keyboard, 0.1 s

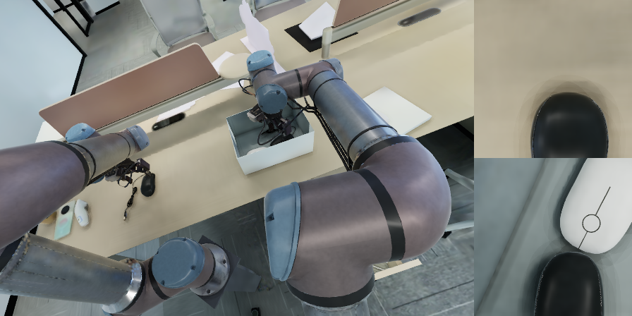R -9 676 530, 8 99 -10, -61 13 78, 73. L -603 686 415, 0 100 0, -97 0 -23, 82. Camera 1012, -21 82 53, 97 25 0

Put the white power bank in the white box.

R> r1
